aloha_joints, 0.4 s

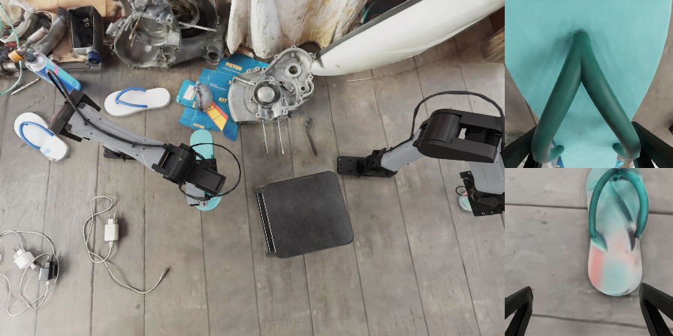R joints -113 85 47 -21 -25 -31, -71 -780 84, 20 -60 -78, -96 -28 -4, 97. L joints -110 99 81 -74 -9 59, -81 140 124, 15 -2 -99, -18 98 -5, 73. Camera -204 -29 890, 19 1 -98, 7 -100 0
[-1.922, 1.729, 1.422, -1.295, -0.155, 1.031, 0.74, -1.975, 1.487, 0.817, -0.358, -0.435, -0.548, 0.99]

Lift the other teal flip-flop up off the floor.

[-1.830, 1.635, 1.573, -1.350, -0.121, 0.765, 0.33, -1.851, 1.256, 0.801, -0.554, -0.398, -0.716, 1.00]
